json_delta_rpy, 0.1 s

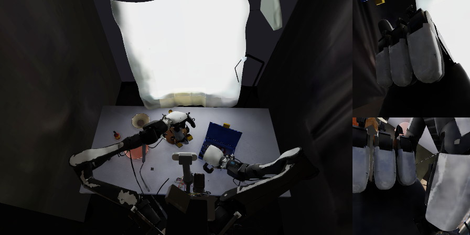R 276 -141 116, -6 30 -95, -58 -78 -22, 14, tips 34 94 73, 35 53 77, 22 77 10, 38 76 -3, 52 74 -17. L 351 -22 286, -32 -82 -47, 93 -35 -2, 81, tips 28 -122 77, 29 -15 81, 21 -71 12, 36 -70 -1, 51 -70 -13. Camera -127 9 1200, 53 3 -85, 4 -100 -2

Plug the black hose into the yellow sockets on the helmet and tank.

{"right": {"position": {"x": 6.2, "y": 3.8, "z": 3.8}, "rotation": {"roll": 1.4, "pitch": 1.3, "yaw": -3.7}, "grip": 0.00}, "left": {"grip": 0.84}}
